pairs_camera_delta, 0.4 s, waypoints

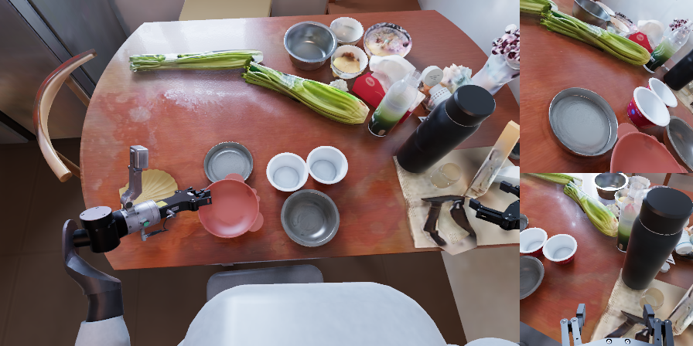R 444 45 586, -37 -45 81, 89 -42 17, 71. L -141 52 790, 73 -26 64, 69 25 -68, 7. Camera 822, 0 -37 -93

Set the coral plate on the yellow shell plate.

L: position x=-143 y=-28 z=+10 rotation rx=+2.4 ry=-3.2 rz=+1.5 grip=-7
